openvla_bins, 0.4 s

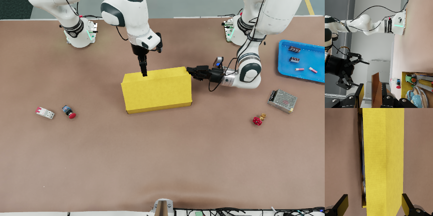R -88 -190 934, 4 53 85, 13 84 -53, 90. L 132 -189 985, -99 -16 3, -2 27 96, 34. Camera 1044, -1 -35 -94

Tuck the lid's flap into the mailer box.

128 128 128 128 128 128 255 122 125 128 128 126 129 97
